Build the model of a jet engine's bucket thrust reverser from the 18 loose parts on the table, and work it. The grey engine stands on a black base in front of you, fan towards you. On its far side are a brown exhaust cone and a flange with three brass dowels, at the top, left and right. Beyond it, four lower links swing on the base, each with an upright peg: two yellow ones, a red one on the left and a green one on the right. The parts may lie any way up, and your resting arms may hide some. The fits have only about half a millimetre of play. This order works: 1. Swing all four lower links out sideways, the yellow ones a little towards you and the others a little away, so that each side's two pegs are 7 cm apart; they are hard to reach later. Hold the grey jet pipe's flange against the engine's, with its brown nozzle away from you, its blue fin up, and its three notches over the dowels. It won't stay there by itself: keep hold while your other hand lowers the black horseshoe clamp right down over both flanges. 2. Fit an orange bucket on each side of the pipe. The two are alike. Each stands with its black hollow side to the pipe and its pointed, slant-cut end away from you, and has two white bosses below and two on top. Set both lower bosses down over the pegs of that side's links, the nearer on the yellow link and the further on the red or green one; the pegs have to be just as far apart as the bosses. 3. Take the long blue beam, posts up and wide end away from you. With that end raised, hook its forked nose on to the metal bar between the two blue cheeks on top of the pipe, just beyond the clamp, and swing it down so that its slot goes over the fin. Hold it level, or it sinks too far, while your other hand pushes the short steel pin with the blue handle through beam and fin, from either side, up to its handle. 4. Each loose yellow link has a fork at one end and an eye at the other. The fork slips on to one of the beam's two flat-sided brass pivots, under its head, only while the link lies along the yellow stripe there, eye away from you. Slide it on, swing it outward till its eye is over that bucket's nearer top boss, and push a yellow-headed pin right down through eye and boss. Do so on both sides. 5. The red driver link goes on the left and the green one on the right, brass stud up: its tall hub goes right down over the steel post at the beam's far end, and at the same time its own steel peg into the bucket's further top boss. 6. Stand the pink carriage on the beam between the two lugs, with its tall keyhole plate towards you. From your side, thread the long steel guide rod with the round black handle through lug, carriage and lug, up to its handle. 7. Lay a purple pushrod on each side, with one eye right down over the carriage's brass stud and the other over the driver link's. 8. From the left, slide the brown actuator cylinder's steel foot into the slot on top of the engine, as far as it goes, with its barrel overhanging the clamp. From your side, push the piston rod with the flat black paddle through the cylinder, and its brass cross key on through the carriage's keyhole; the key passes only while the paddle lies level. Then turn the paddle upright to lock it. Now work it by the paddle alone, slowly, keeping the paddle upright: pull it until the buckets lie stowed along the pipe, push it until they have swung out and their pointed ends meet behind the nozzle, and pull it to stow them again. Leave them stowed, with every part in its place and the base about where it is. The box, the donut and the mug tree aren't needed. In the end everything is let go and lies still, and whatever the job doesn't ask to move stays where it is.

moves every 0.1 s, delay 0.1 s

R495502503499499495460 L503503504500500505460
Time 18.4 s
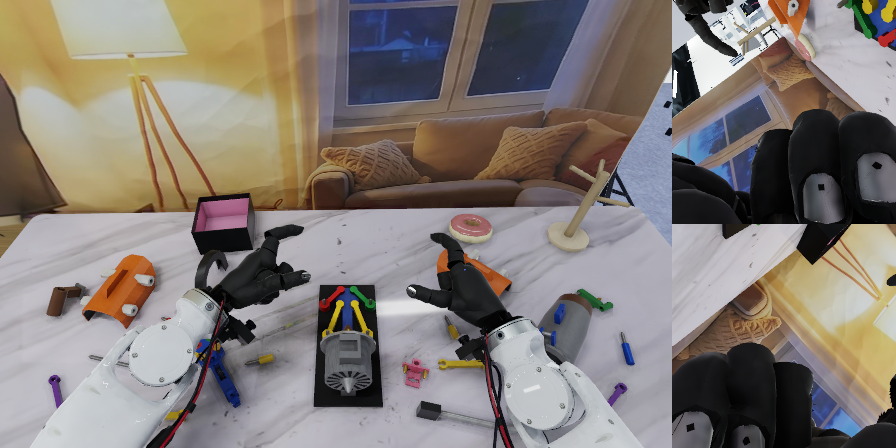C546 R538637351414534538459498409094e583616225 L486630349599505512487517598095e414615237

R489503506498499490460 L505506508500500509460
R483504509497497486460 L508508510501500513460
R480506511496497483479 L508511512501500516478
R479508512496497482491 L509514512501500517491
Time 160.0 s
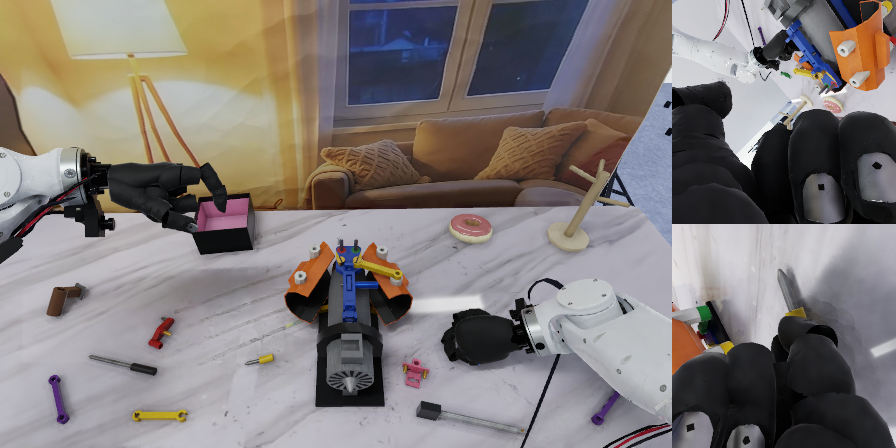C546 R557674346484578561599516505000e596594262 L454595346580536452543520588043e388576263

R500502498
R500502498
R500502498
R500502498
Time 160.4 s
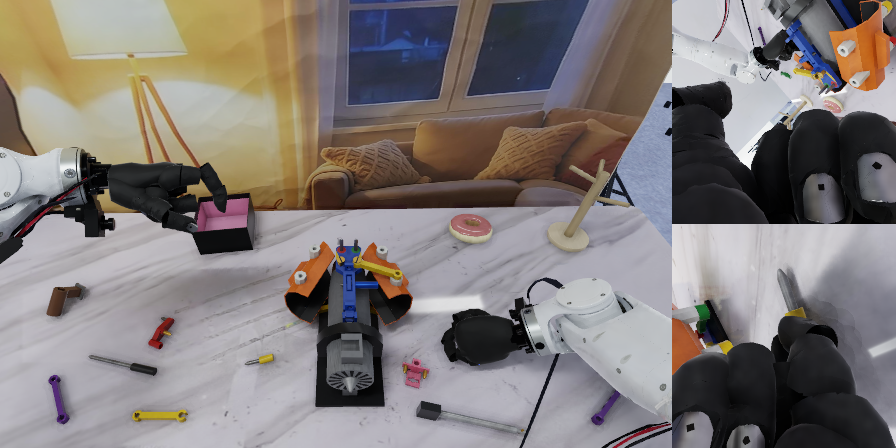C546 R557674346484578561599516506000e596593262 L454595346580536452543520588043e388576263

R500501499
hold
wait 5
R500501499499499499527
R500501499499499499527
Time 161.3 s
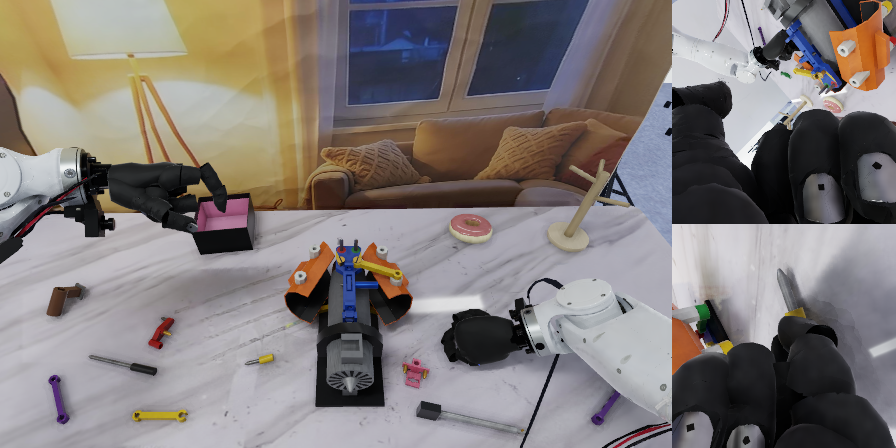C546 R557674346484578561599516506002e596593262 L454595346580536452543520588043e388576263

R500502499499500500522
R501502499500500500515
R501502499500500500514
R500502498499500499513
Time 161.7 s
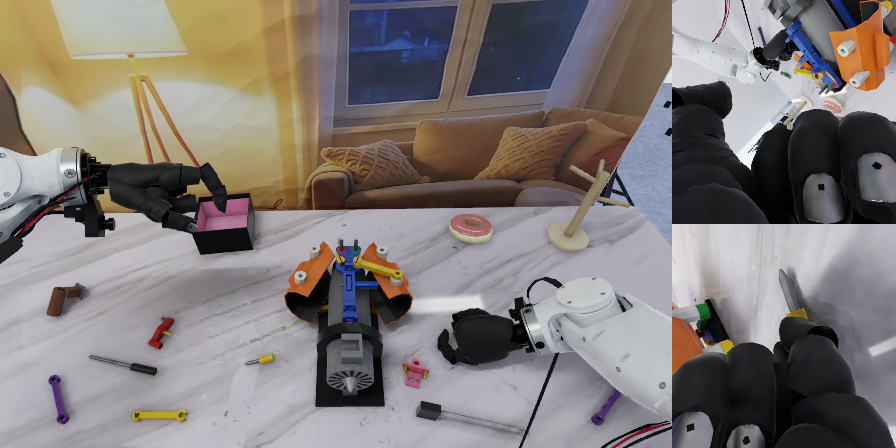C546 R557674346484578561599516507012e596593263 L454595346580536452543520588043e388576263

R501502498499500499513
R501501499500500500513
R501501499500500500513
R502499501499500500513
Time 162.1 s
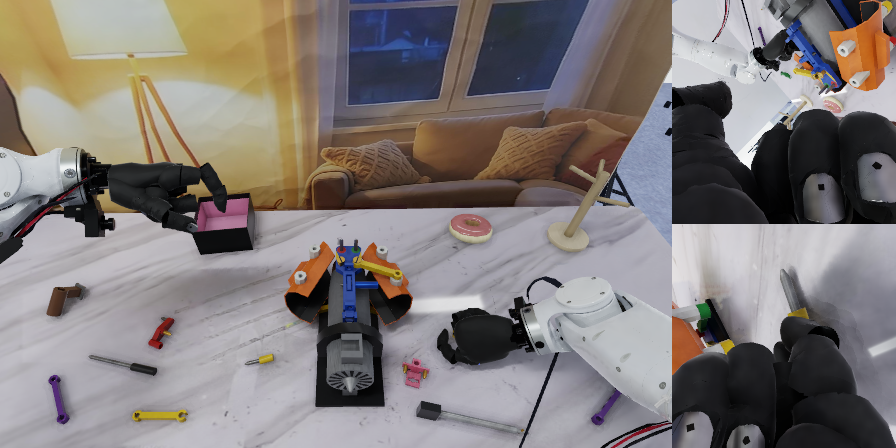C546 R557674346484578561599516507012e596593263 L454595346580536452543520588043e388576263

R502496502499500499513
R503493502500501499513
R503491500501500500511
R504489498500500500507
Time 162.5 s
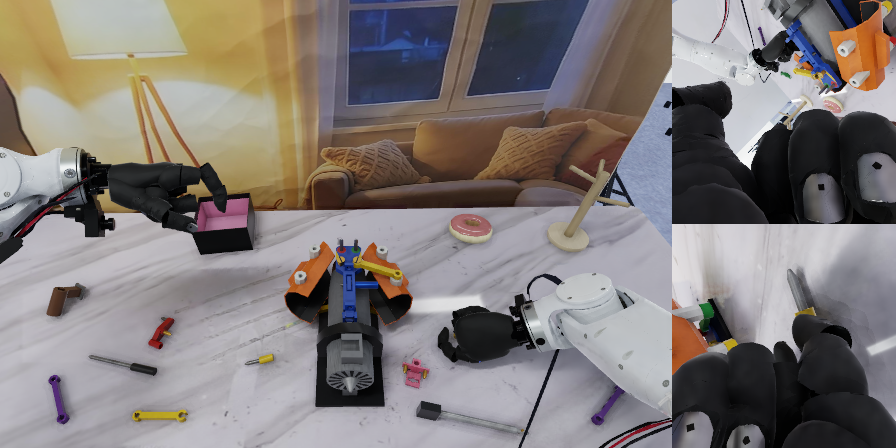C546 R557672346484578560599515507021e597592262 L454595346580536452543520588043e388576263

R501484499
R502478500
R503475499
R502482501
